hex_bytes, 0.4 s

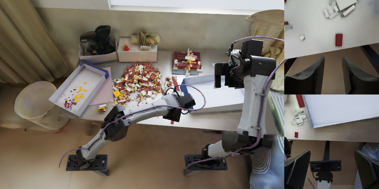R 360 649 426, 3 88 47, 100 -1 -4, 87. L 140 887 375, 13 92 37, 96 -2 -29, 34. Camera 960, -2 86 51, 100 2 0

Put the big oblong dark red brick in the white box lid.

8008008008008008000007FD86F84280E7FF80B9B5
